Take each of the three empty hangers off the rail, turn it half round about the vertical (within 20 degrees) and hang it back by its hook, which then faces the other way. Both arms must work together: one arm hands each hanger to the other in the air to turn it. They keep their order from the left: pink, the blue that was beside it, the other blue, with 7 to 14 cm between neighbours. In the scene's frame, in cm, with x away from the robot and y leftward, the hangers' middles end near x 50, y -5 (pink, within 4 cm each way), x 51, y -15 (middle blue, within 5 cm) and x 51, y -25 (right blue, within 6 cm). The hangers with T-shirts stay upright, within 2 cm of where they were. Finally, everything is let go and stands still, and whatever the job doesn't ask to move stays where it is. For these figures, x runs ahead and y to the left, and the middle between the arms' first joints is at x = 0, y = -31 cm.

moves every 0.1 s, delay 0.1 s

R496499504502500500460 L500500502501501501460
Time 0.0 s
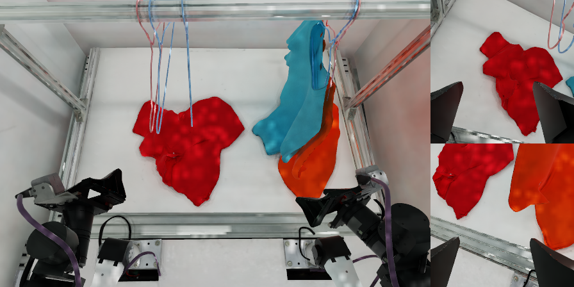C570 R561659279457547577589536527091 L432650285488527596591465521092

R492497507504499500460 L500499504502502502460
R481493517509499501460 L501499508505505504460
R474487527515501502474 L501496511509508505483
R479484529515505503478 L504492511510509505487
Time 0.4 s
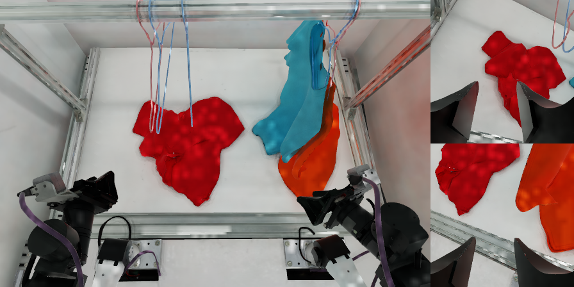C570 R555661279451547574587534536039 L430653286487528595592467522041

R478481535516509504489 L507486510512511505500
R478478540516513504500 L511483511513513506500
R470479541516512503500 L509484511513513507500
R474482532513509504500 L506486509512509506500
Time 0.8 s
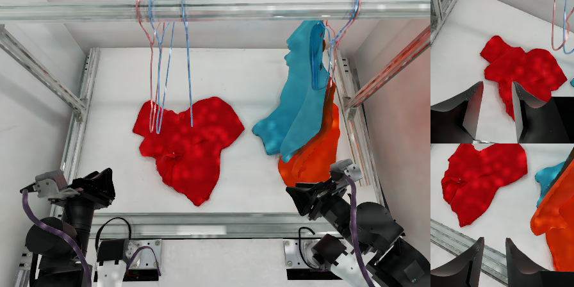C570 R548660285451540578587530539027 L430653289491523597594468516037

R475480532514511504500 L507484508512510506500
R473479529515512505500 L508484508512511506500
R465478528515511504500 L506485509512510507500
R470482523512508504500 L504486507511508506500
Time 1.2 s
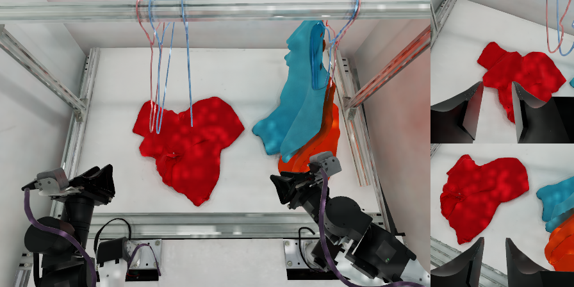C570 R536658292454532583589524539027 L430652292496516599595471509037

R472483523512510504500 L506485507511509507500
R471479522513511505500 L505485506511509507500
R464477520515511504500 L503485507511509507500
R470478516513509504500 L504487505509508506500
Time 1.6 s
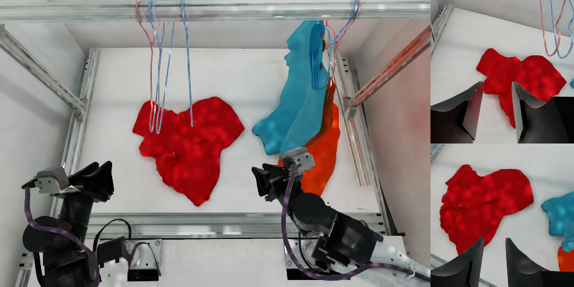C570 R525658297459528587591520537027 L429651293500511599596474503037

R470478517512510504500 L505487506509508506500
R469472516513510505500 L505488506509509507500
R463464516515510506500 L502491508509508507500
R469465513513508506500 L501492506508507506500
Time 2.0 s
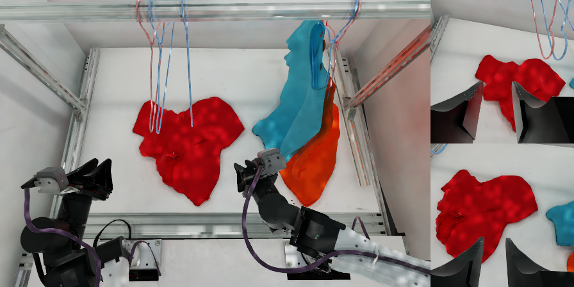C570 R516662300464525590593513533027 L430650295504506600597477497037

R469467513513509506500 L502491506508507506500
R468467512513510506500 L502490506508508507500
R459466512514511506500 L501490506509508507500
R467470509512509505500 L501491505507507506500
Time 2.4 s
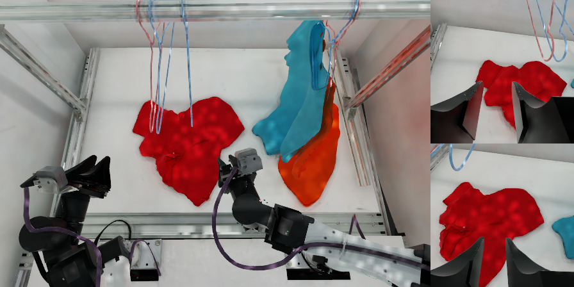C570 R504660303469518593595508530027 L429650296508501600598480492037

R469472509511509505500 L501492504507507506500
R470470509512510505500 L502490504508507507500
R461469509512511506500 L500491504508507507500
R468475506510509505500 L500493504506506506500
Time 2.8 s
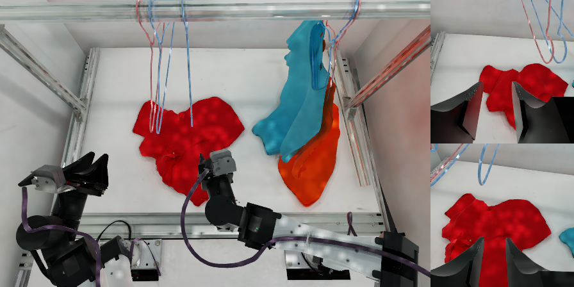C570 R493659306475510596597505525027 L428649298512497599598483487037

R469478505509509504500 L500492503506507507500
R469476505510510504500 L500492503507507507500
R461473506511510504500 L499493503507507507500
R468478503508508503500 L500495502506506506500
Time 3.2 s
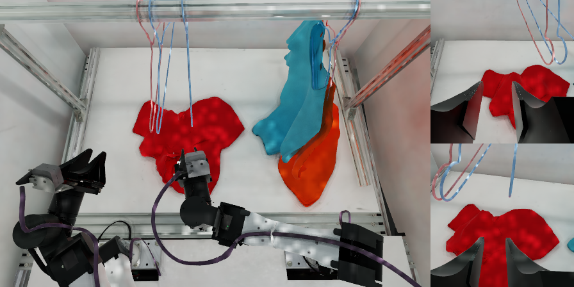C570 R481658308481503598598502519027 L427648299516494598598487483037

R470482502508508502500 L501493502506506506500
R473479503507509503500 L501493501506506506500
R470477503507509504500 L500494501505506505500
R472482501506507502500 L499495501505505504500
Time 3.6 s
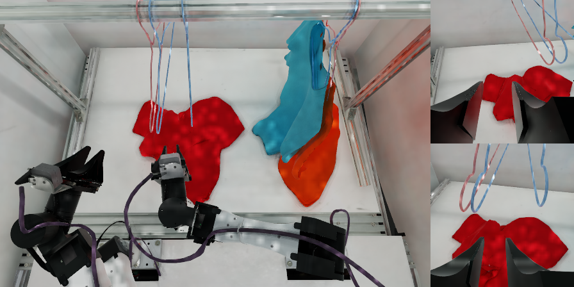C570 R470658309487496599599500513027 L426647300521491597597493478037

R481485499505506501500 L501496500504505503500
R486484499504505502500 L502496500503504503500
R488483499504504503500 L502496499503504503500
R489483498503503503500 L501497500502503502500
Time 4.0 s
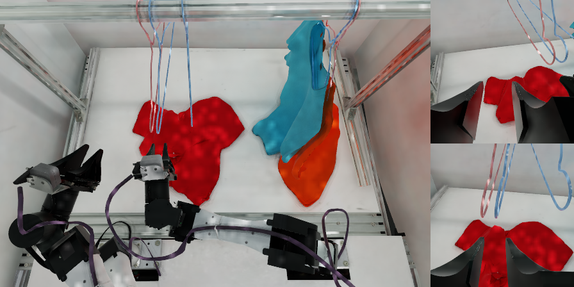C570 R462658310493491599600499507027 L426647300525488596597497475037

R489486497503502502500 L500498500502502501500
R489488497502502501500 L500499500
R489488497 L499499499501502501500
R489489497502502501500
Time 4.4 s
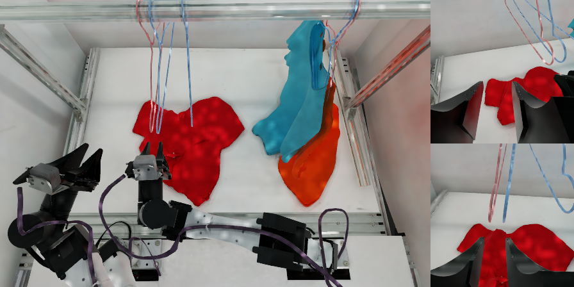C570 R459657311495489599600499505027 L426646300527487596596499473037

R491489497 L499500500
R494489496
R496490496
R498489496
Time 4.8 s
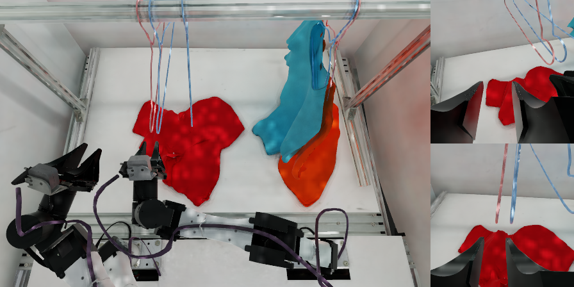C570 R458657311496488599600498504027 L425646300527487595596500472037

R498488496
R498489496
R497489496
R497491496
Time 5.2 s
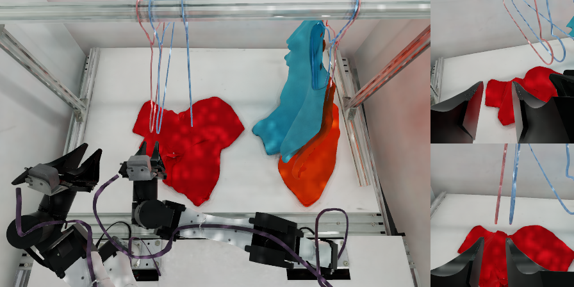C570 R458656311496488599600498504027 L425646300528487595596500472037

R498494498
hold
R500502501
hold
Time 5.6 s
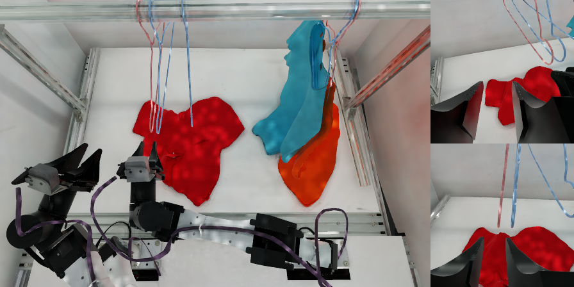C570 R457654310496488599600500504027 L425646300528487595596499472037

R500502501
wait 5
R498494507500501501494
R496488514500502502494
R496486527501502503500
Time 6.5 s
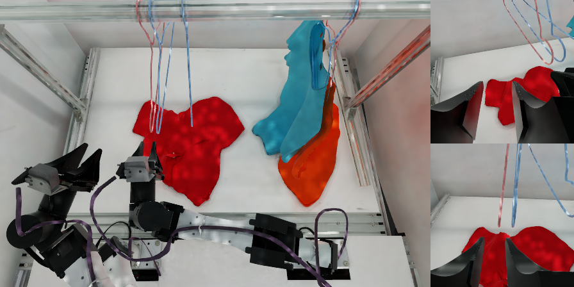C570 R456653310496487599600501504022 L425646300528487595596499472037

R498488536
R502495534
R500498536
R496499530
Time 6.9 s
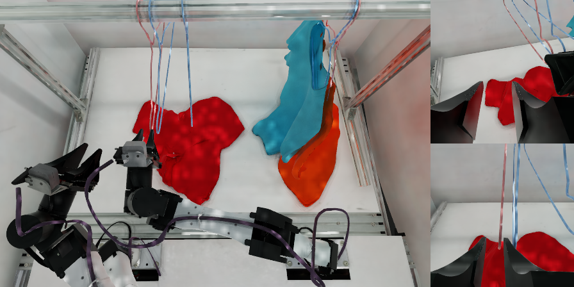C570 R458650319501488599600502499022 L425646300528487595596499472037

R492498527501496500500
R494499523501496500500
R495499521501497501500
R496499518500497501500
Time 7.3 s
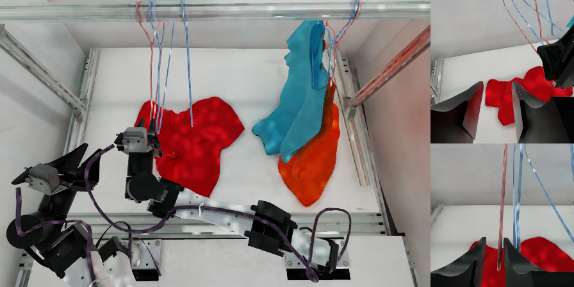C570 R457650325500488599600501500022 L425646300528487595596499472037

R495497516501497502500
R496497515501497501500
R497497516501497502500
R497498516501497502500
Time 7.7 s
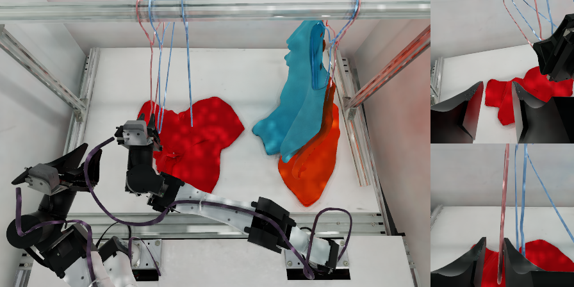C570 R456649329500488599600501500022 L425646300528487595596499472036

R498498516501497502500
R498497513501497502500
R498497509501498502500
R497497507501498502500
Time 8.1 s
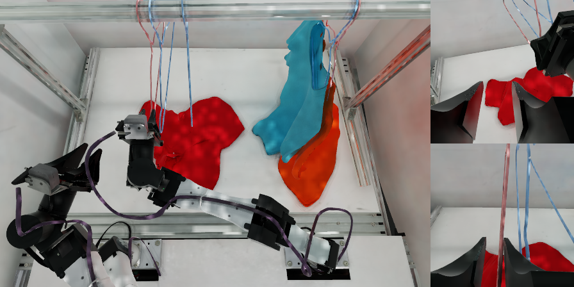C570 R456650332500488599600500500022 L425646300528487595596499472036

R497497505501498502500
R498498505501498502500
R498498505501498502500
R499498504501498502500
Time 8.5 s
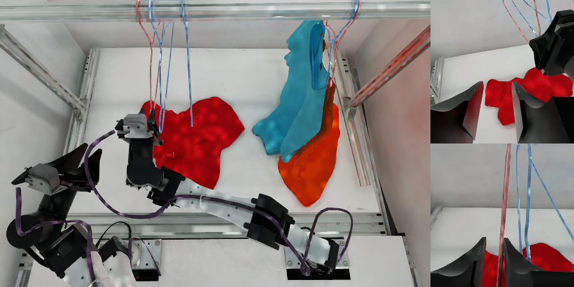C570 R456649332499488599600500501022 L425646300528487595596499472036

R500498504
R500499502
hold
hold
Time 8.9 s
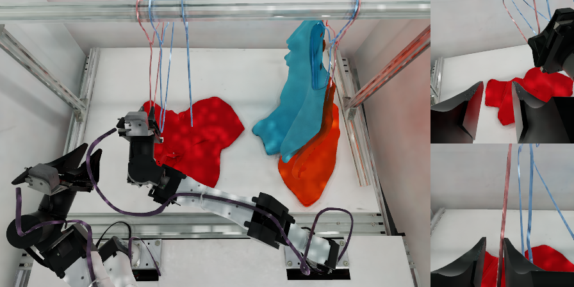C570 R456649333498487599600502502022 L425646300528487595596499472036

hold
hold
R500500499500500500478
R500500499500500500478
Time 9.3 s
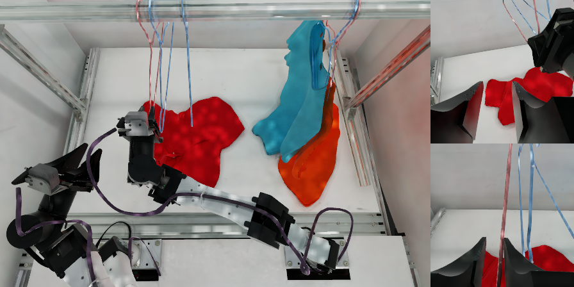C570 R455649333498487599600502503014 L425646300528487595596499472036

R500500499500500500486
hold
hold
hold
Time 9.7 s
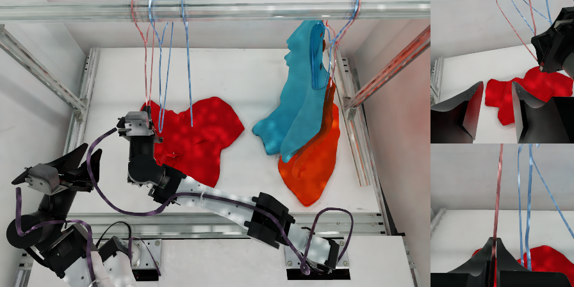C570 R455649333498487599600502503004 L425646300528487595596499472036

R501493498502500500497
R502486498504500500497
R502477495507499500497
R503470493510499500497
R500471479509499501497
R498474468507501501497
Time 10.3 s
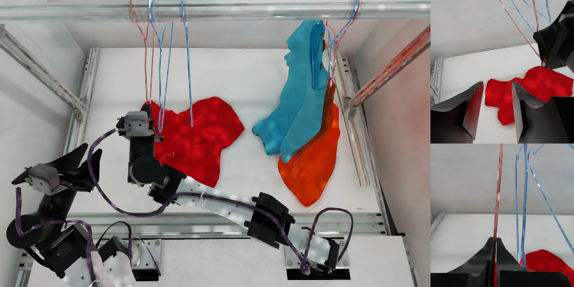C570 R457644333499482598600502502004 L425646300528487595596499472036

R496481455503500501497
R494487446 L500500500500501501500
R497492453499500501497
R504497456497496498497 L503501499498504503500
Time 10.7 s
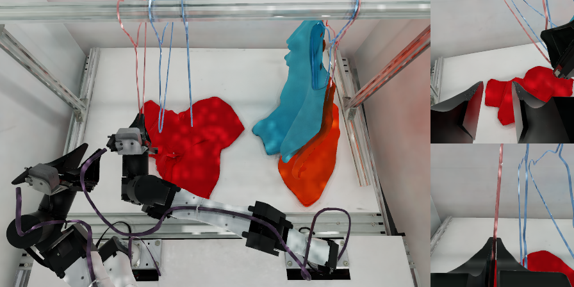C570 R453641321496479598600503505004 L425646300528487595596499472036

R508501459496491496497 L505501499497506504500
R511497459495489496497 L506500498497506506500
R516485458495485501497 L510497497497508508500
R516483455495480502497 L514494495497510510500
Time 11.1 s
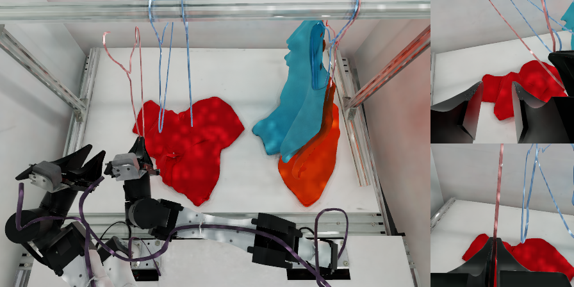C570 R453647309487484598599493512004 L426649301533492594594498467036

R512489465496483502497 L512493496498509509500
R513496468495480500497 L514497495497510509500
R515504470495478498497 L518501495497512509500
R525515468494475494497 L522501494496514510500
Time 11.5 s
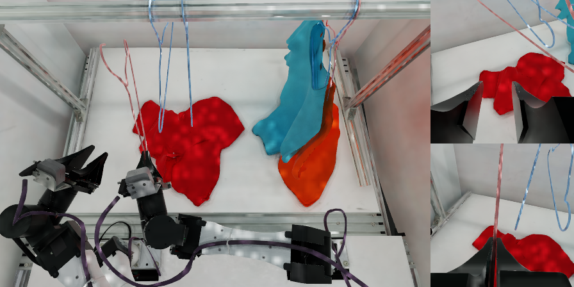C570 R459645299472489595596493528004 L429649300540498592592503460036

R530510467493474495497 L524501493497515510500
R521499473494479499497 L519500493498512509500
R523499477494480500497 L519502493498512508500
R525506478494480498497 L519502492498513508500
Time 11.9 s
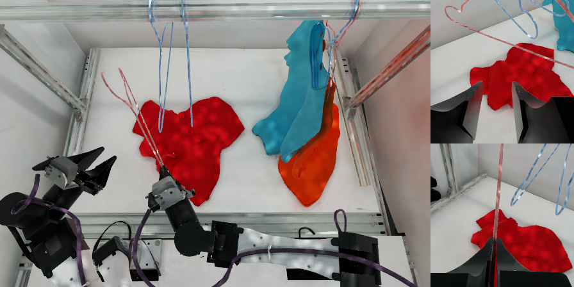C570 R468649292452497587587488548004 L434651299550505586586507450036

R526514481495482495497 L518499493499512507500
R531511483495482496497 L519500492499513507500
R533506485495482497497 L520502491499514507500
R536508489495484497497 L521500490499514507500
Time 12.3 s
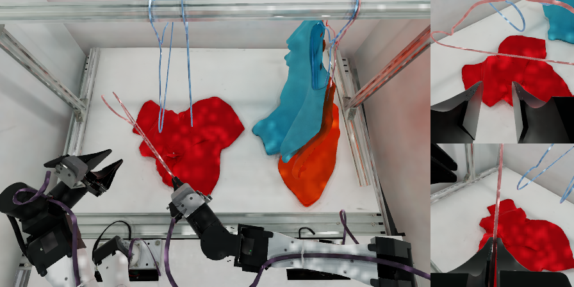C570 R476654285434506575574486566004 L438654297559512580580509440036

R539508491495484497497 L521500490499515507500
R539508491495484497497 L521501489499515507500
R541513490495483496497 L522502489500516506500
R528510492497487497497 L517500490501513505500
